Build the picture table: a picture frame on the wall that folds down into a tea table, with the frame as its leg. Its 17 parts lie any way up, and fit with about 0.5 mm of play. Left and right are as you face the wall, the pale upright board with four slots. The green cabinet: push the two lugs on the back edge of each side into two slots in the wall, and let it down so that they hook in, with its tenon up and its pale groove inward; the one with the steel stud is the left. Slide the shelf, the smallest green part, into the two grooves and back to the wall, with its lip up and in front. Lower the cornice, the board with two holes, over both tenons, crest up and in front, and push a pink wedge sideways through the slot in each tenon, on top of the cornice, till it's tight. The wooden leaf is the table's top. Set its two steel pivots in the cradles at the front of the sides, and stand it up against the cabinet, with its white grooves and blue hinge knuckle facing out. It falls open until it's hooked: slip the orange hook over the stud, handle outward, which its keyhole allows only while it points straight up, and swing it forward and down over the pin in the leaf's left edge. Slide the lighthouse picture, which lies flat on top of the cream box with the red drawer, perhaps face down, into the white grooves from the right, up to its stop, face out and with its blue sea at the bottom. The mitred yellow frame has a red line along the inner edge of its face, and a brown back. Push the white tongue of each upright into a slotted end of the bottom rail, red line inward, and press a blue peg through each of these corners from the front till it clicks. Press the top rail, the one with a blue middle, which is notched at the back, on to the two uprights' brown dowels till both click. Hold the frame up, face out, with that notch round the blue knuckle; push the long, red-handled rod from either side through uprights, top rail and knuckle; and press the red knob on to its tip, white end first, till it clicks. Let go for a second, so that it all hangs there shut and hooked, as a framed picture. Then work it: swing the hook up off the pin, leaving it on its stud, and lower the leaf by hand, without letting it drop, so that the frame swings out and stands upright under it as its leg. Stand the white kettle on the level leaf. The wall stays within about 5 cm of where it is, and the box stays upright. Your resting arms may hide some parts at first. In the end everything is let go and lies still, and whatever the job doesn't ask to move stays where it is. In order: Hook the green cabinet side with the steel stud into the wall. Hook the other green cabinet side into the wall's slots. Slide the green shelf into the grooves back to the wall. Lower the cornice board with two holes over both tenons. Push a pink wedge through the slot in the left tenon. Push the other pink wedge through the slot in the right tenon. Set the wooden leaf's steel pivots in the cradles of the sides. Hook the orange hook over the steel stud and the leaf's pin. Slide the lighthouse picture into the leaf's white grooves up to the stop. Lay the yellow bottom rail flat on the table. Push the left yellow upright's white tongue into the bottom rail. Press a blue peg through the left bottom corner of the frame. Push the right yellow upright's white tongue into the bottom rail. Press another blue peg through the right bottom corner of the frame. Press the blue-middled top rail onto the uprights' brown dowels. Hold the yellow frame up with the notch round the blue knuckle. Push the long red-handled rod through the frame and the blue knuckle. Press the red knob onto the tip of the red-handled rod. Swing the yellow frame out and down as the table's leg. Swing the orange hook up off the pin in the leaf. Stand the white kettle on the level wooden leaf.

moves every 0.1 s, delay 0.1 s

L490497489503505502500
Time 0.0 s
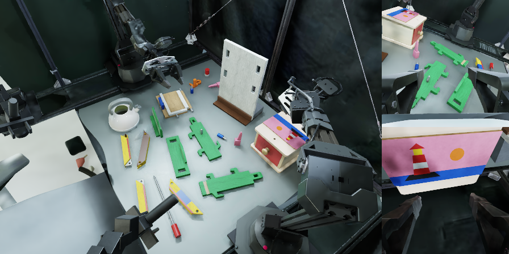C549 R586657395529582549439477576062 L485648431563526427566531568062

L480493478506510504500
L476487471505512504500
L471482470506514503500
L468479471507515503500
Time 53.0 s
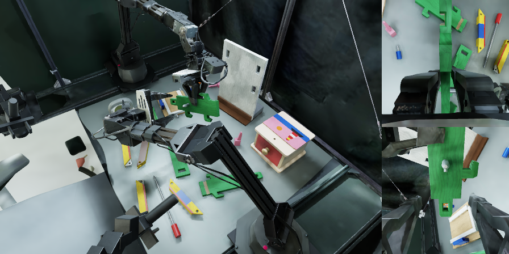C549 R482649404571528564510587452061 L503643400513587451570527566012

R486504491500498499500
R489505494
R491505496
R494505498
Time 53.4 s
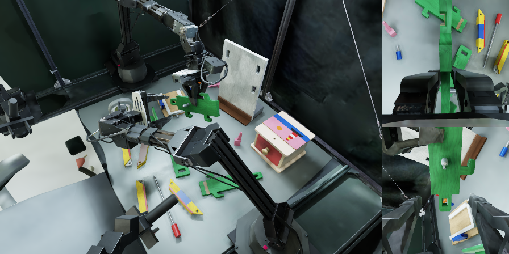C549 R480649402571528565510587452061 L503643400513586451570527566012

R497505501
R499506503499500499500
R501505505
R503505506500501500500
R503505506
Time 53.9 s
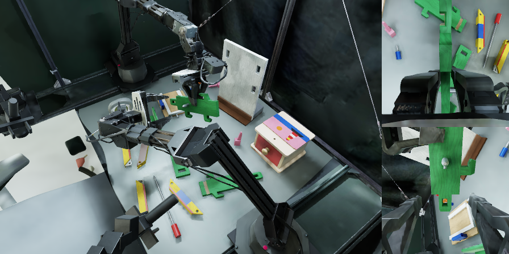C549 R480648402571528565510587452061 L503643400513586451570527566012

R502504505
R500505502
R498505502
R498505502
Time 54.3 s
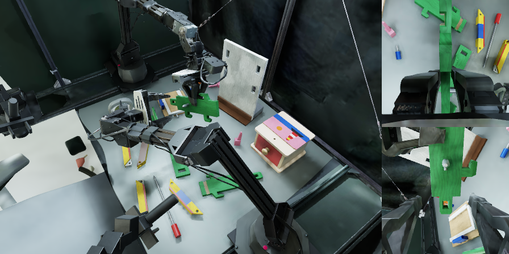C549 R481649403571528564510587452061 L503643400513586451570527566012

R499506501
R498505501
R499505502
R499505502
R499505502
R499505501
R498504501
R499505502
R499505501
R490495501499496506500
R481484500498491513500
R476471499499488518500
R473462497500486521500
R476458496500487522500
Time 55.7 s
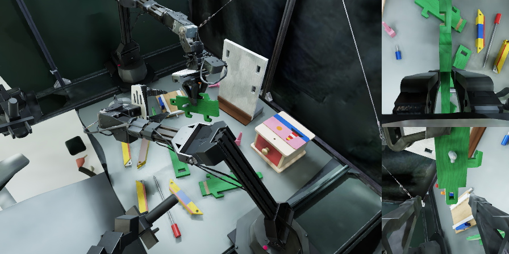C549 R476642404559540570501587450061 L503643400513586451570527566012

R480456498501488523500
R488461500501492520500
R492467500501494516500
R495473500501495513500
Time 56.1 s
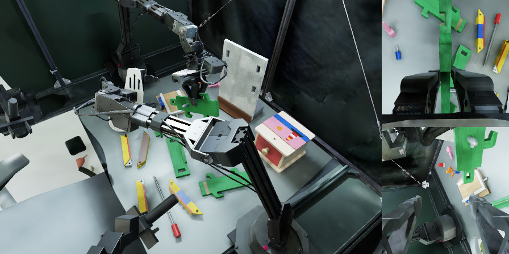C549 R471630403541551576487585450061 L503643400513586451570527566012

R496473501501495513500
R500472501501497513500
R503473501501498513500
R504473501501498513500
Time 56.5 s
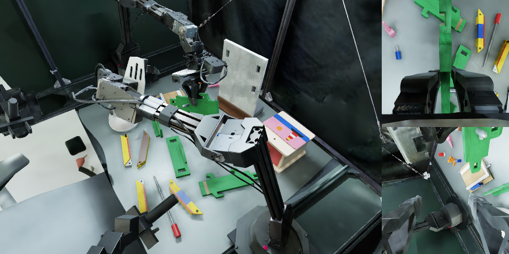C549 R471622403531555577478583449061 L503643400513586451570527566012

R504472500501498514500
R507475499500499514500
R511476497499500514500
R512478496498500513500
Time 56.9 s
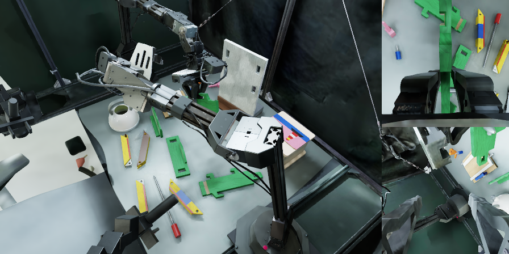C549 R474613402521560578466579449061 L503643400513586451570527566012

R513481495498500512500
R514483494498501512500
R515485493497502512500
R517487492497502511500
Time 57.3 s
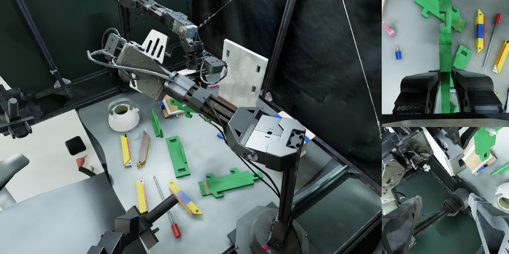C549 R480605400513564576454572448061 L503643400513586451570527566012

R517488491496502511500
R520487488495503513500
R524486484494503515500
R523489485494503513500
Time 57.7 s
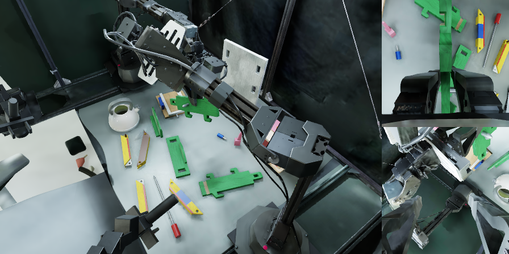C549 R488598395505569572442561446061 L503643400513586451570527566012

R525492483493504513500
R526495481492504513500
R525496481492504512500
R525501487492505509500
